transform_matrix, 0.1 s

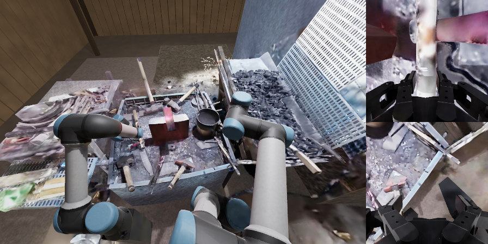R 326 -296 455, -2 1 -100, -67 -74 0, 85. L 664 328 60, 13 -34 -93, -32 88 -36, 32. Camera -112 -69 1118, 66 1 -75, -2 -100 -2
right matrix: 0.745 -0.667 -0.018 0.326 -0.667 -0.745 0.014 -0.296 -0.023 0.002 -1.000 0.455; gripper: 0.085
left matrix: -0.939 -0.319 0.128 0.664 -0.343 0.876 -0.340 0.328 -0.004 -0.363 -0.932 0.060; gripper: 0.032

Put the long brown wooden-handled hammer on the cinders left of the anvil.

left matrix: -0.940 -0.318 0.125 0.665 -0.341 0.876 -0.340 0.327 -0.001 -0.362 -0.932 0.057; gripper: 0.000
